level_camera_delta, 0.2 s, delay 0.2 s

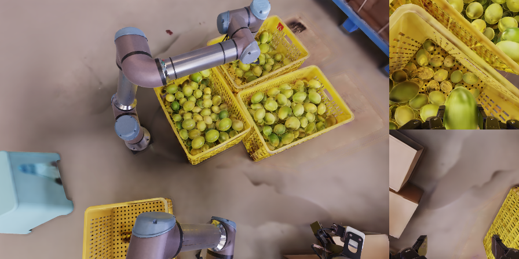R 438 729 -125, 39 87 29, -57 -2 82, 88. L 220 846 709, -8 99 14, -91 -13 40, 46. Camera 1158, 0 95 32, 100 0 0

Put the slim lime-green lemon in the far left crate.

L592589595491495491459
